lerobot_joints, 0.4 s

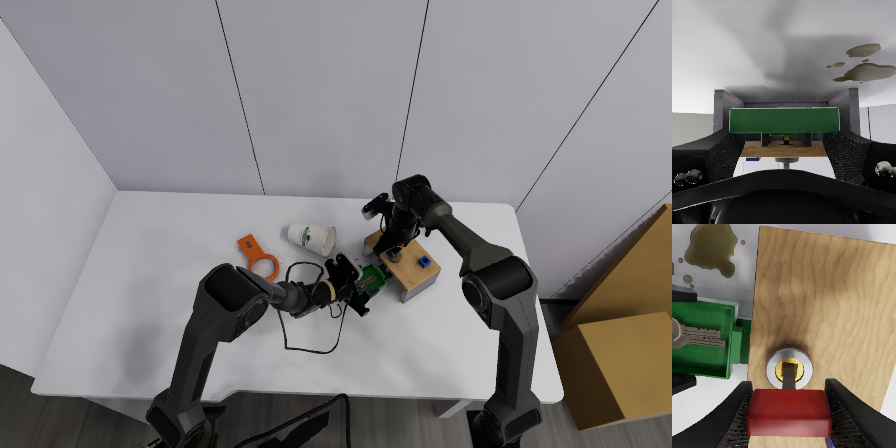R joints 23 117 -99 -3 73 -18, 390 -139 133, 2 -1 -100, 65 -76 2, 40. L joints -42 124 -54 23 -38 -8, 340 -67 56, 46 -73 -51, 85 53 1, 70. Camera -116 30 977, 56 -2 -83, -2 -100 1
{"right_j1.pos": 23.5, "right_j2.pos": 116.8, "right_j3.pos": -99.0, "right_j4.pos": -2.5, "right_j5.pos": 73.0, "right_j6.pos": -17.5, "right_grip.pos": 40, "left_j1.pos": -41.9, "left_j2.pos": 124.4, "left_j3.pos": -54.4, "left_j4.pos": 23.4, "left_j5.pos": -37.9, "left_j6.pos": -8.4, "left_grip.pos": 70}

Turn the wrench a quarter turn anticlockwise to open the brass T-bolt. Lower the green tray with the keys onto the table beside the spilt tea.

{"right_j1.pos": 23.5, "right_j2.pos": 116.8, "right_j3.pos": -99.0, "right_j4.pos": -2.6, "right_j5.pos": 73.1, "right_j6.pos": -17.3, "right_grip.pos": 0, "left_j1.pos": -41.6, "left_j2.pos": 124.2, "left_j3.pos": -53.6, "left_j4.pos": 22.6, "left_j5.pos": -38.9, "left_j6.pos": -7.7, "left_grip.pos": 29}
